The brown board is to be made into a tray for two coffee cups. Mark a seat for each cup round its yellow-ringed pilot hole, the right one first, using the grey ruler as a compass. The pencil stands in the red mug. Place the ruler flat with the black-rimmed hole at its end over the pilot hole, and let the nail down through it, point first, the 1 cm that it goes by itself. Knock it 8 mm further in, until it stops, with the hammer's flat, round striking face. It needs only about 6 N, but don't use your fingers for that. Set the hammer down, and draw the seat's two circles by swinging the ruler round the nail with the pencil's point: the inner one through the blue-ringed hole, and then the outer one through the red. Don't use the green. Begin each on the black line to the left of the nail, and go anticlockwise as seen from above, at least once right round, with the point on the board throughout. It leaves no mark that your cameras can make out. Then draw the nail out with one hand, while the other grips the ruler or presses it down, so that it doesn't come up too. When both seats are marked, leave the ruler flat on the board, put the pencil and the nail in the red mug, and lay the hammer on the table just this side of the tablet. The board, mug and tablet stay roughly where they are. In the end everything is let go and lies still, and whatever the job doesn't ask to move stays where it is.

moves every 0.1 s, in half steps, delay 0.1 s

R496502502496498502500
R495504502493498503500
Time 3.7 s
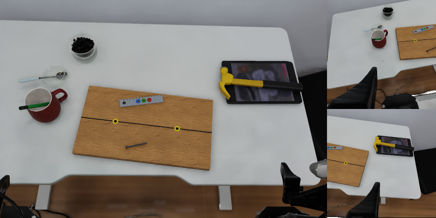C565 R578631281504564576599488505100 L427625274507568573599506485100

R488508507484494507460
R481512513474492511460
R474512516466490513475
R469512520461490515495
R464514522458492514500
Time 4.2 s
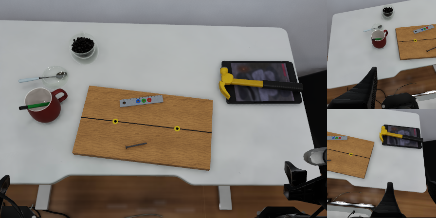C565 R575634283497576565599494511060 L427625274507568573599506485100

R462514523455494513500
R461516526457496510500 L496496511499500503500
R458516529456500509500 L490492522500498504500
R455520531458502508500 L482484547500498509460
R454520534459506505500 L474476570501498513460
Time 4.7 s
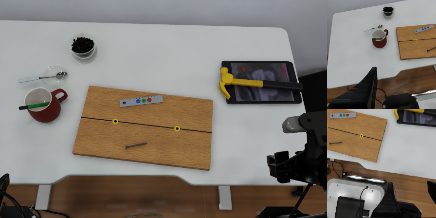C565 R567639287489594532599506515060 L426625276505569572599507486086

R464514527471506504500 L478476564503498512460
R464514527477508502500 L480476570504500514480
R462516528477508502500 L484480577502502514492
R457518532474510501500 L485480590503504516500
R467512525483508501500 L489482568504504514500
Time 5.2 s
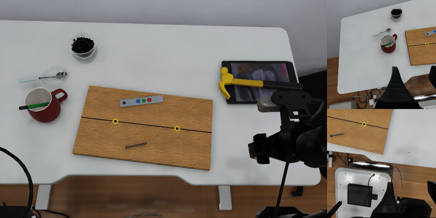C565 R560643292490599512599509509060 L422622290498571571598517486045

R464516527482512499500 L496488570506508515500
R458522529479514498500 L502494578505510515500
R451524537478518499500 L504496592504512518500
R462518528484514498500 L504494568503508512500
R458520529486516498500 L510500568505510511500
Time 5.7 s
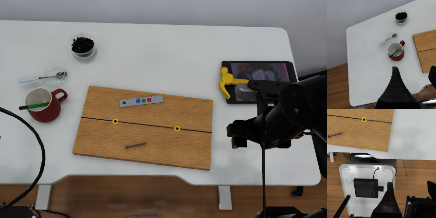C565 R554648296493600498600507500060 L421622303495570571594527481045

R451524533486518498500 L520508574505514511500
R443530538483522496500 L525514587506518513500
R458522529488518497500 L520506565506514508500
R456524530490520498500 L526510563506516508500
R451528533489524496500 L535518565504520509500
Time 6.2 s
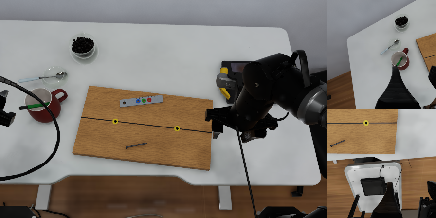C565 R546653303495599489599503488060 L424625316496569572590534473045

R441534539489528496500 L544528575505524511500
R456524528492522497500 L533518555505518507500
R456524528495522498500 L538522551503518503500
R451528533494524496500 L545530552503522503500
R441534539494530496500 L556538558502526504500
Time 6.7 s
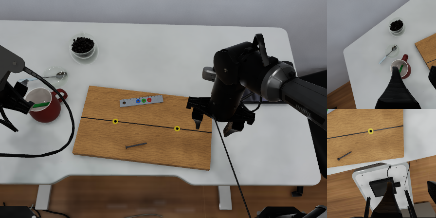C565 R536659310496599484596499471060 L431633328501570571583539460045

R457526527495522498500 L544526544503520503500
R457526526496524500500 L547530538503522503500
R452528530497526499500 L554538538503524501500
R442532537497532497500 L563550540500526500500
R457524526497524499500 L550534530501520497500
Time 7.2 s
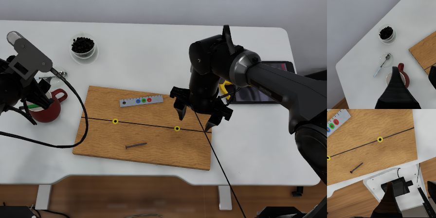C565 R526666317496598482589496455060 L440642335511571569574541446045

R457524526497524499500 L552536523501520497500
R452528530497526499500 L557542521501524497500
R445532535497530499500 L568554520498528496500
R460524522497522499500 L553538516500522496500
R460524522498524501500 L554540509499522494500
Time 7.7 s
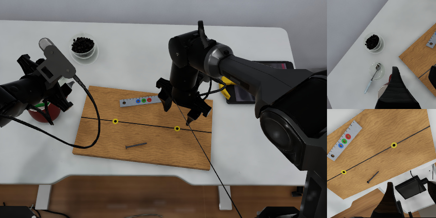C565 R517672323494598482580494440060 L450652339522573565564540435045

R453526527498526501500 L559546505499522492500
R445532535498532501500 L569558502496526491500
R460524524498524501500 L553542501497520493500
R460524522499524503500 L553540496497520493500
R455524526499526503500 L557546490495520489500
